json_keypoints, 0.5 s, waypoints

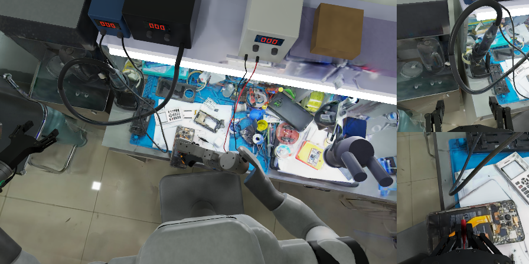R 286 57 38, 28 65 -70, 92 -40 0, 8. L 365 424 302, 73 -35 -58, -41 -91 4, 72. Camera 183 6 1007, 18 -2 -98, -11 -99 0
{"right": {"points": [252.6, -21.3, 122.8, 273.4, 62.7, 38.5, 299.3, 51.4, 38.3]}, "left": {"points": [276.9, 466.1, 371.9, 346.2, 381.7, 303.9, 383.7, 466.0, 300.1]}}

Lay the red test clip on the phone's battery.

{"right": {"points": [251.5, -17.1, 116.5, 276.6, 65.2, 32.2, 294.9, 57.1, 32.2]}}
